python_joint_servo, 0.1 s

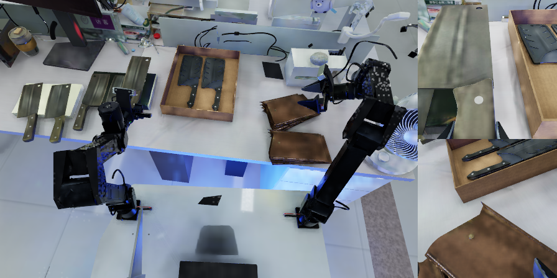R joints -23 115 100 -88 -64 -92, 388 -291 169, 22 86 -46, 91 -36 -23, 87. L joints 10 72 23 31 14 7, 371 324 121, 94 -8 -34, -9 -100 -3, 30. Camera -193 24 847, 50 2 -87, 4 -100 0
right.servo_j([-0.400, 2.005, 1.750, -1.535, -1.111, -1.604])
right.gripper.move(0.087)
left.servo_j([0.179, 1.260, 0.403, 0.545, 0.245, 0.114])
left.gripper.move(0.030)

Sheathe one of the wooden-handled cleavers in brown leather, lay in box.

right.gripper.move(0.088)
left.servo_j([0.189, 1.198, 0.431, 0.474, 0.258, 0.105])
left.gripper.move(0.000)
